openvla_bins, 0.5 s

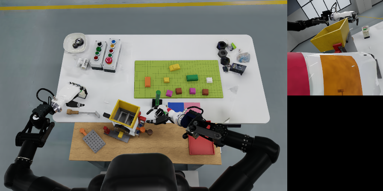R 19 99 1054, -100 3 9, 5 -63 77, 42, tips -72 106 182, -80 175 201, -69 120 145, -87 120 134, -108 124 127. L -298 18 1158, 64 34 68, 21 -94 27, 51, tips -1 131 173, 3 204 183, 17 144 132, 32 153 122, 53 161 116. Camera 1207, -2 -41 -91

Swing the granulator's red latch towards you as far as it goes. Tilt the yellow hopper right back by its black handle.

128 128 128 128 128 128 108 128 128 128 128 128 128 128 128 128 128 128 128 128 128 128 142 136 114 111 150 130 115 128 130 128 128 126 128 128 128 128 128 128 128 128 128 128
